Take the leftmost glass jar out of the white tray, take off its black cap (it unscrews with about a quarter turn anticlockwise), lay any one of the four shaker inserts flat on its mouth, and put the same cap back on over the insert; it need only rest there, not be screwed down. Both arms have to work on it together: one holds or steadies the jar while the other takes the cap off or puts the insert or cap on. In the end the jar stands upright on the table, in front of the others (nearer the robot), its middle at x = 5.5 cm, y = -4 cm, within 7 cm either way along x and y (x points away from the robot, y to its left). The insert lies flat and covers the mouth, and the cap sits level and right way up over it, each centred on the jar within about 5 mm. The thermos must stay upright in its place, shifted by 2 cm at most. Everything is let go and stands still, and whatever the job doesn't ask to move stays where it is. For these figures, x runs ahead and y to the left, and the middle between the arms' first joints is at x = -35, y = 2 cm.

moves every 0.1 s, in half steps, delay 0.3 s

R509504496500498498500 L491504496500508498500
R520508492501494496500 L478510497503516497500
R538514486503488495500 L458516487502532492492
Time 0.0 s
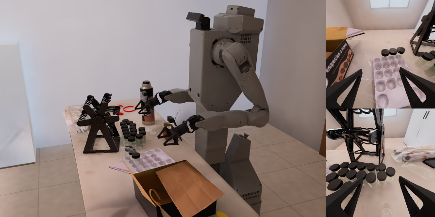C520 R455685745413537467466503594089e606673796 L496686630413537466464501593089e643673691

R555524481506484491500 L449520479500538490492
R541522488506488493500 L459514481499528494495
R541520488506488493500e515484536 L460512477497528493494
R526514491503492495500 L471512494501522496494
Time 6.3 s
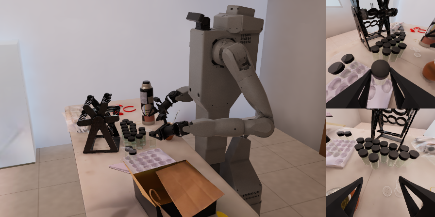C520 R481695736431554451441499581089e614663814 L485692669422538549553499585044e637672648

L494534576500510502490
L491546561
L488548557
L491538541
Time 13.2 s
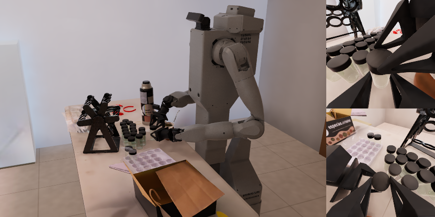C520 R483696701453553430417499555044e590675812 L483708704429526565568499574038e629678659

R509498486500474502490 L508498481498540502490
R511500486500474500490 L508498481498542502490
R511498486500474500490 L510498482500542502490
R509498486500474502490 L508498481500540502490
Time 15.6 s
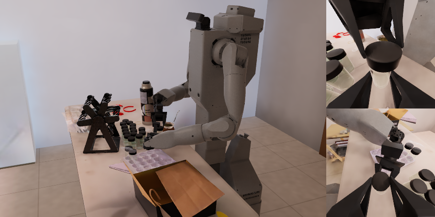C520 R495691688507553416400499491044e551673824 L495708694527525593596500473038e582665620

R497496503 L507506506e493488484
R499496504 L505504505e495488487
R500496502
L495496495
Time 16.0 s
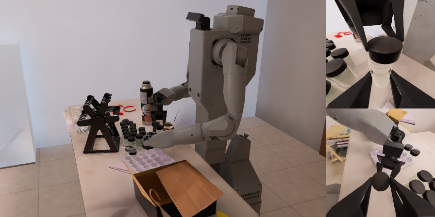C520 R495690688507553415400499491044e551673824 L494707691526526593596500473038e581663618

hold
hold
hold
hold
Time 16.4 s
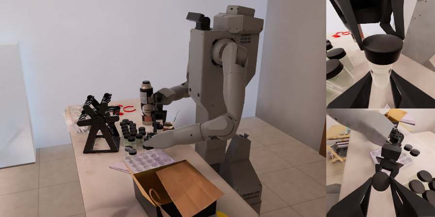C520 R495689688507553415400499491044e551673824 L494708692526526593596500473038e581662617

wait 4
R494502509500506500490
R488502516500512500490
R479504530500524500490 L499500504500496500490
R475508540500532498490 L497500505500492500490e501488484
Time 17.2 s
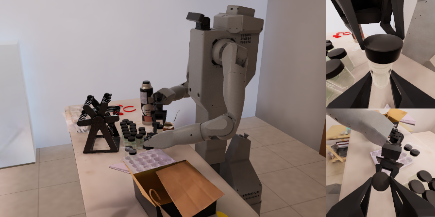C520 R494689688507553415400499491044e552673824 L494708692526526593596500473038e581661616

R475512550500536498490 L496500507500486500490e512488482
R479514549498536498490 L497504503498482498490
R480518553499538496490 L489500504498478500490
R479522557499538496490 L496504509498478500490
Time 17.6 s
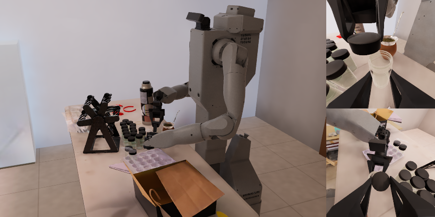C520 R487689695491553416400497509044e559673826 L494708693522525594597501477038e582661615

R479528559498536498490 L499506514498478500490
R481532561498536498490 L499506512498478498490
R480538565498538498490 L498504510498480498490
R481540568498538498490 L496502509500478500490
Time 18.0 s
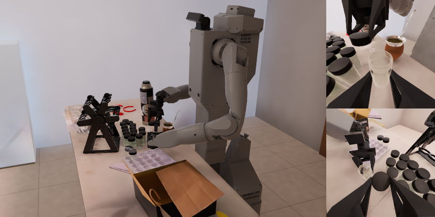C520 R481691705472553420405498532044e572672826 L491707695509526596600501490038e586660613

R486550565498534498490 L496502511500478500490
R485560560498532498490 L499504512498478498490
R489578543501524496490 L499506512498480498490
R495588523501516496490 L497504512498480500490
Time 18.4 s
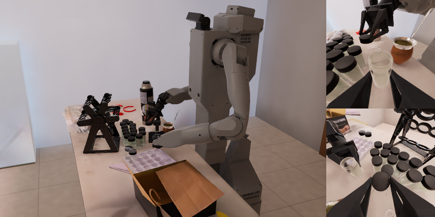C520 R475697720450552431418498557044e589671823 L489707697491526596600501509038e592661613

R497592512500510498490 L496504511498478500490
R496590507500508500490 L497502512500478500490
R500572502 L497504512500478500490
R496550499 L497506514498478498490
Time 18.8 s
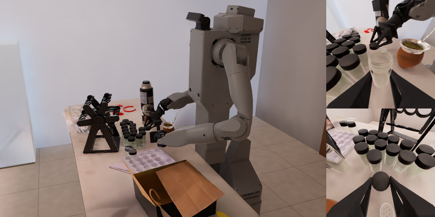C520 R472711729441553439428499569044e596670818 L487708699476527593597500525038e598662614

R494524499 L497504514498480498490
R497514497 L497502514500480500490
R500510498500502500519 L495502513500478500490e533516528
R502508498500502500519 L497502516500478500490e532518530
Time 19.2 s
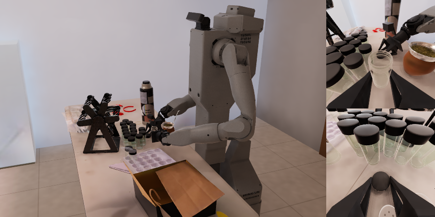C520 R472724730440553440429500571044e597671816 L485708701461528588592500540038e604663616

R506494501500502500514 L500500520500486498490
R511484506 L502500517500492498490
R520472519500506500500 L500500508
R530468531500512500500
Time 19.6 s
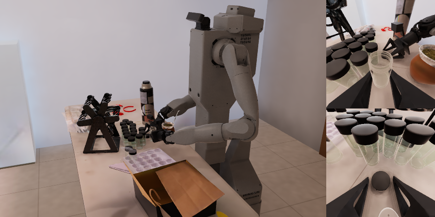C520 R471725730439552440430500571060e597671815 L483709702448529580584500554038e609665619

R542480542500524498500
R550494542500532498500
R555502539498536498496
R555504540498536498500
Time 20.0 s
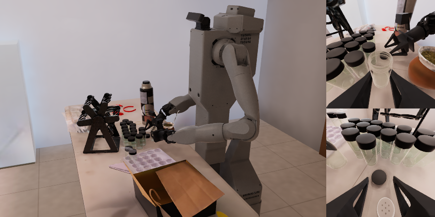C520 R473718734435551444434498575061e603669816 L484709704447529579583499556038e611666620

R543506540498532498492
R534508534500528498495
R519510518500518498500
R507508506500508500500
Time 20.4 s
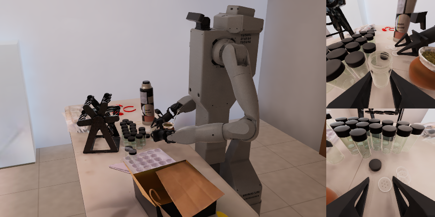C520 R483718742425553461453500588056e619663809 L484709704447529579583499556038e611666620

R500504500e496500507
Re493500513
hold
hold
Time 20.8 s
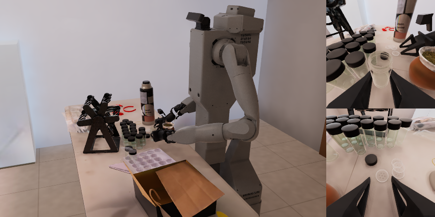C520 R486720746422553468463500593052e625660803 L484709704446529579583499556038e611666620

hold
hold
hold
hold
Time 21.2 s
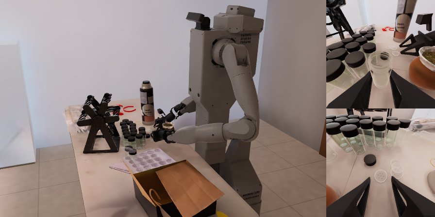C520 R486719746421553469463499593052e624660805 L484709704446529579583499556038e611666620

hold
R496506499
R491510496
R483520492
R478524487
R480524489
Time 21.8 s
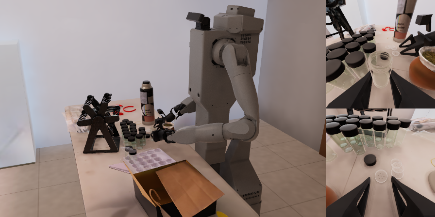C520 R485720746421553469463499593052e624660805 L484709704446529579583499556038e611666620

R483518492
R489512496e484510507
R495508495e488506510
R499506496500500500480
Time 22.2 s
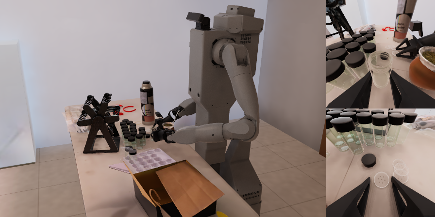C520 R482725744421553469463499593052e620663803 L484709704446529579583499556038e611666620

R499504504500500500480
R501504504500500500489
R502504502500500498495
R502504502500500498495
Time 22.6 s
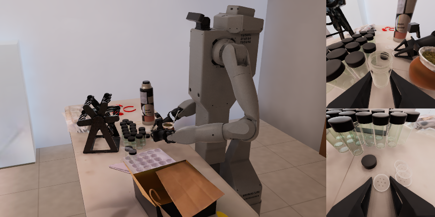C520 R481725743420552469464500593040e618664804 L484709704446529579583499556038e611666620

R502502502500500500495
R502490500500498500505
R502480500
R500444498502492500500
R501410494500486500500
R500390480500478502500
R503392468500474502500
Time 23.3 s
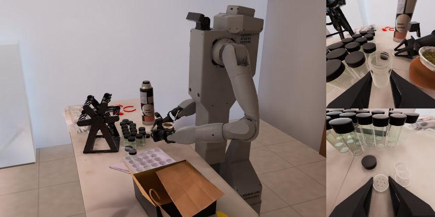C520 R481724743421553469463500593038e618664805 L484709704446529579583499556038e611666620

R507412438500466502500
R511428412500462502500
R509438400500458502500
R504438405501460504500
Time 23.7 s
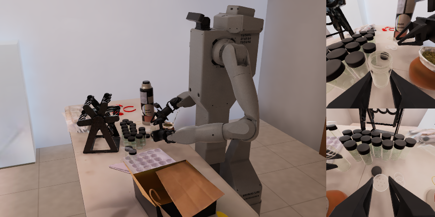C520 R481705739427553457449500586038e615663813 L484709704446529579583499556038e611666620

R501438408501462506500
R503440409499464504500
R497466428499474504500
R488486444499486504500
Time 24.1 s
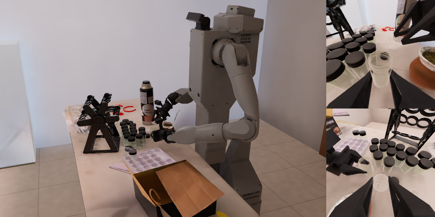C520 R485695719442553438427500569038e603667819 L484709704446529579583499556038e611666620

R487506464502494502500
R493516476
R495510487
R498504491
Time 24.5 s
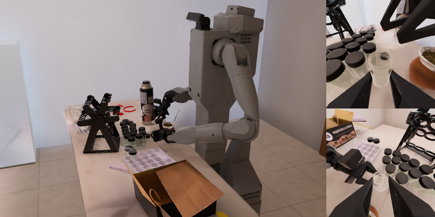C520 R485688706451552430418499557038e590672819 L484709704446529579583499556038e611666620

R497498495
R498498498
R498496498
R498496498
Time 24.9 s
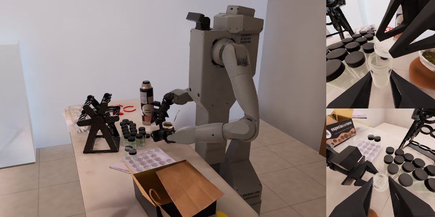C520 R485692704453553430417499556038e588673818 L484709704446529579583499556038e611666620

R498496498
R498496498
R500496498
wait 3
R500502498
R499504496
R497506493
R495510493
R495512493
R495512493
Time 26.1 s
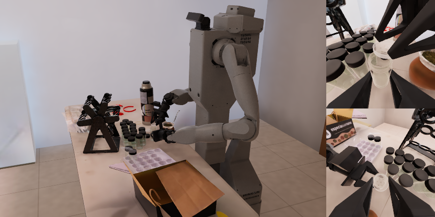C520 R484692703452553430417499556038e588673817 L484709704446529579583499556038e611666620

R495510493
R497508495
R498504498
hold
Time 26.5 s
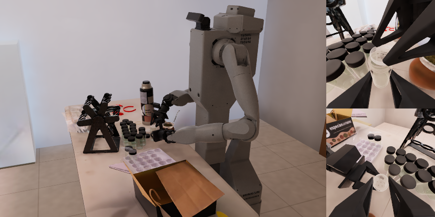C520 R484694702453553430417499555038e587674816 L484709704446529579583499556038e611666620

R498500500500500500515
R498500500500500500515
R498500500500500500510
hold
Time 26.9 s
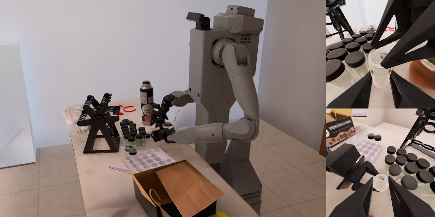C520 R484695701453553430417499555039e587674815 L484709704446529579583499556038e611666620

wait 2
R503492505
R506484510
R503476531500504500507
R499472551500508500507
R487490579500516500505
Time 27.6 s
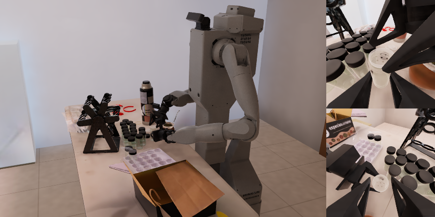C520 R483694701453553430417499555051e587674816 L484709704446529579583499556038e611666620

R478508591500520498500
R473528595500522498505
R477542589500520498505
R485562568500514498500
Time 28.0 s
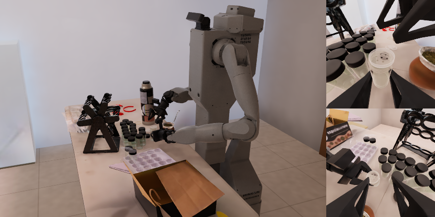C520 R481689712447552433421499561057e591672819 L484709704446529579583499556038e611666620

R493576552501510496500
R499586533
R501588525
R498582518
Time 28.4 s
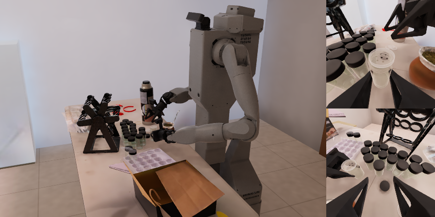C520 R475698728439552440429499570062e598668822 L484709704446529579583499556038e611666620

R497574516
R496546507
R494522499
R497504493
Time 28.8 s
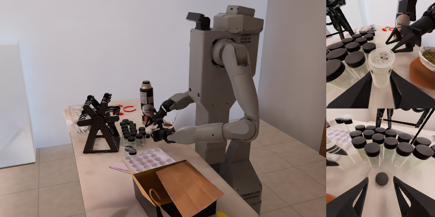C520 R475714732439553441430499572062e599668822 L484709704446529579583499556038e611666620

R497498495
hold
hold
hold
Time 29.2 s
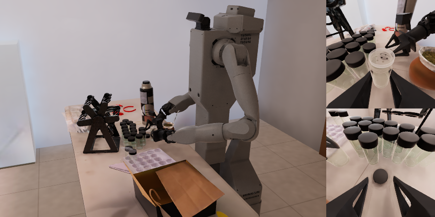C520 R474719733439553442431499572062e598669821 L484709704446529579583499556038e611666620

R497502497
R495508495
R488516487
R487524483
R487522485
R488516489
R493510494
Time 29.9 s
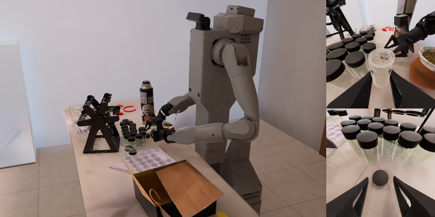C520 R473721731439553441431499572062e596670820 L484709704446529579583499556038e611666620

R497508495
R498506498500500500472
R500504500500500500472
R500500500500500500484
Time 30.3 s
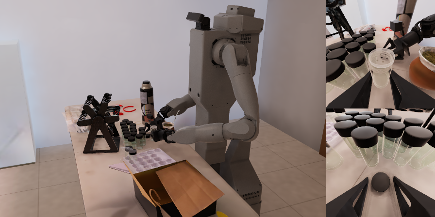C520 R471724729439553441431499572062e594671818 L484709704446529579583499556038e611666620

R500500500500500500491
R500500500500500500491
R500500500500500500491
R500492500
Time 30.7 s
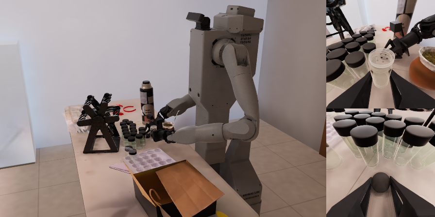C520 R471724729439553441430499572044e594671818 L484709704446529579583499556038e611666620

R500482500
R502452498500496500490
R505424497
R508402493500492502490
R510400492500490500490
R527412469500486500490
R536422455502486502490
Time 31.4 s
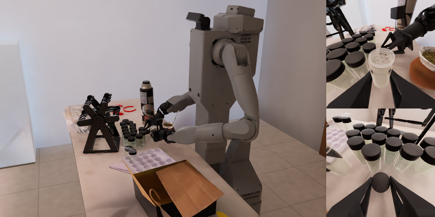C520 R471713727440552439429499570044e594671819 L484709704446529579583499556038e611666620

R551432435500484500490
R554434430500484500490
R541440433500488502490
R534448438500490502490
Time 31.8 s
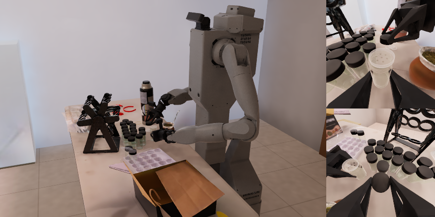C520 R477697721446553435423499564044e592670823 L484709704446529579583499556038e611666620

R516476452500494500490
R502498462
R493512476
R491518486
